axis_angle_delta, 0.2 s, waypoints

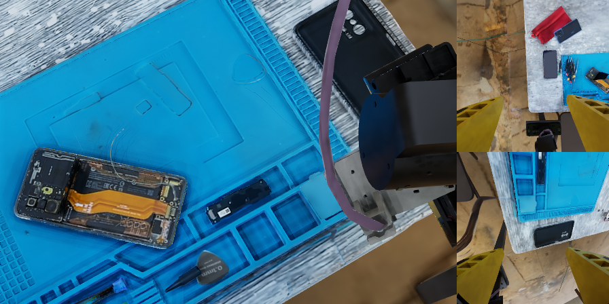R 137 -199 134, 30 0 -95, 95 -1 30, 94. L 275 443 307, 46 -1 -89, -2 -100 0, 94. Camera 56 30 667, 28 -16 -95, -50 -87 0

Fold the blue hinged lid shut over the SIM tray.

right position: 0.0 0.0 0.0; rotation: -0.93 -0.04 0.36 0.7; gripper: 9.4
left position: 0.0 0.0 0.0; gripper: 9.4
